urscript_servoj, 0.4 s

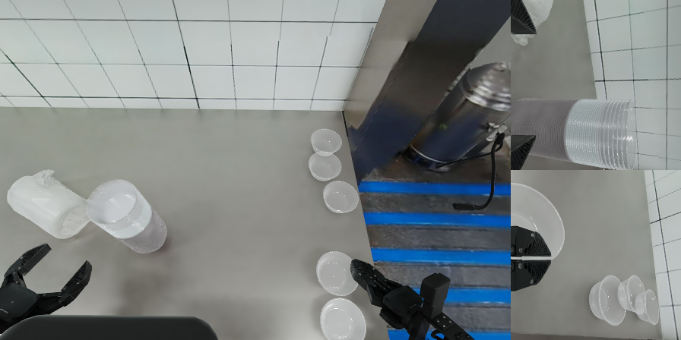R joints 56 -34 -35 -126 -44 22 33, 313 -347 81, 70 49 -51, 43 -87 -24, 5. L joints 67 12 32 -139 27 -3 -26, 269 333 170, 94 -24 -25, -25 -97 -2, 108. Camera 138 -100 793, 52 5 -85, 9 -100 0
servoj([0.9721, -0.5970, -0.6140, -2.2054, -0.7688, 0.3918, 0.5788]) # right
rq_move(243) # right
servoj([1.1767, 0.2024, 0.5648, -2.4267, 0.4794, -0.0538, -0.4452]) # left
rq_move(0) # left

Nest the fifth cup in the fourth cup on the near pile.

servoj([1.1439, -0.4609, -0.7865, -2.3470, -0.7757, 0.3957, 0.6733]) # right
rq_move(247) # right
